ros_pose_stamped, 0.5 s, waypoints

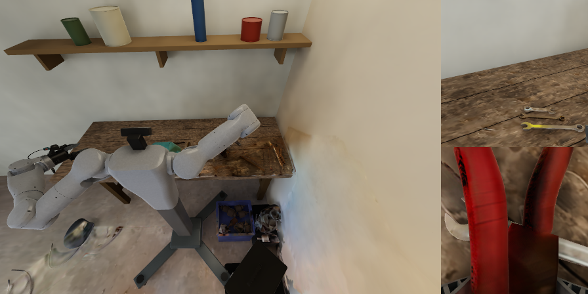R 357 -337 17, 24 19 -95, 63 -78 0, 41. L 248 505 215, 84 -47 -26, -48 -88 3, 83. Camera -399 -332 942, 65 0 -76, -1 -100 -2
right_pose: {position: {x: 0.3570, y: -0.3367, z: 0.0170}, orientation: {x: -0.932, y: -0.327, z: -0.149, w: 0.051}}
right_gripper: {position: 0.0413}
left_pose: {position: {x: 0.2480, y: 0.5050, z: 0.2155}, orientation: {x: 0.770, y: -0.188, z: 0.588, w: 0.163}}
left_gripper: {position: 0.0826}

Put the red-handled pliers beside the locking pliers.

right_pose: {position: {x: 0.3576, y: -0.3363, z: 0.1280}, orientation: {x: -0.932, y: -0.328, z: -0.149, w: 0.049}}
right_gripper: {position: 0.0000}
